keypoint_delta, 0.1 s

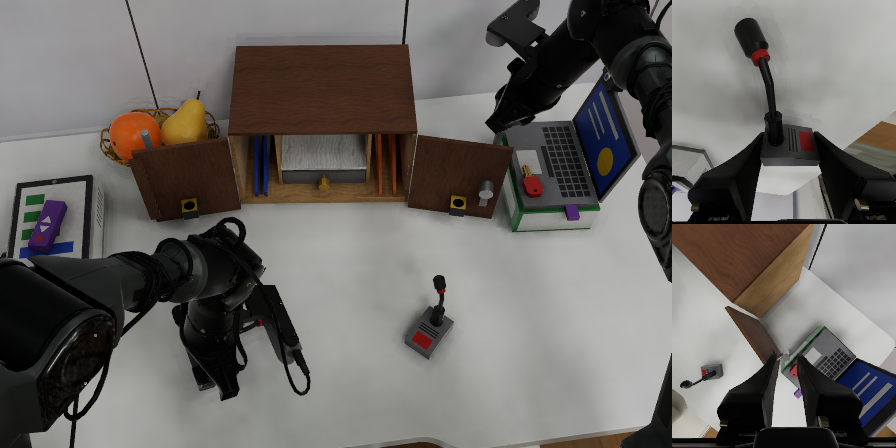R 224 676 634, -25 94 23, 69 0 73, 24. L -172 829 355, -28 96 -7, 41 5 -91, 58. Camera 869, 0 83 56, 100 0 0

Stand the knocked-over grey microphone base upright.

R500500500503500503497500496 L472485495531507608562498529
